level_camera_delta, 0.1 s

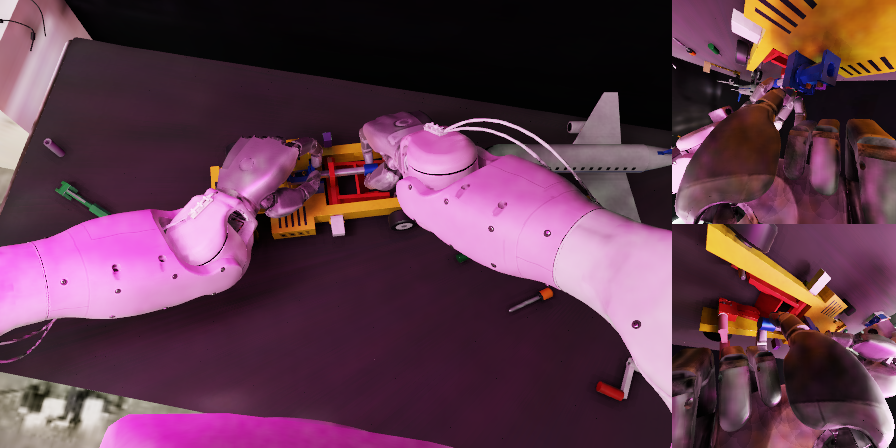R 52 732 320, -17 98 -3, -5 -3 -100, 14, tips -44 -85 196, -43 -107 195, -26 -78 97, -6 -81 91, 13 -87 80. L -25 703 310, 55 77 32, -8 -34 94, 3, tips -44 92 187, -45 102 187, -28 80 95, -8 83 91, 11 89 80. Camera 802, 0 95 30, 100 0 0

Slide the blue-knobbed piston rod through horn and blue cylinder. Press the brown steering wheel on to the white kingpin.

R496500500500500500486t500500500i500499500 L499502499499500501501m500500500r500500500
